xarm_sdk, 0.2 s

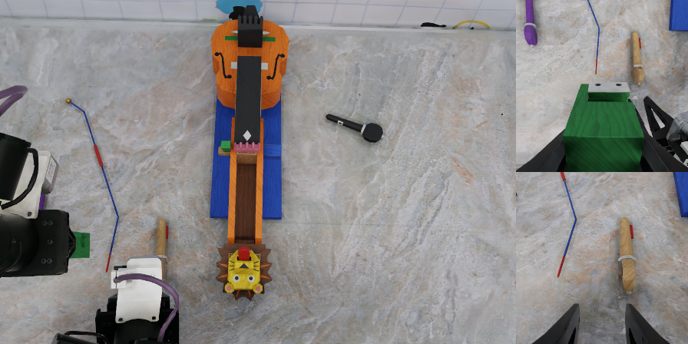R 214 156 68, 77 14 -62, 9 -99 -12, 31. L 228 237 217, 33 -11 -94, 1 -99 12, 42. Camera 1 8 841, 47 -2 -88, 1 -100 2
right.set_servo_cartesian([214.4, 155.8, 67.5, -169.3, -50.8, -3.2])
right.set_gripper_position(289)
left.set_servo_cartesian([228.4, 236.5, 216.9, 172.7, -18.9, 2.8])
left.set_gripper_position(386)

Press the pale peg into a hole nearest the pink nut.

right.set_servo_cartesian([216.1, 138.4, 55.4, -179.5, -51.8, 3.8])
right.set_gripper_position(283)
left.set_gripper_position(0)
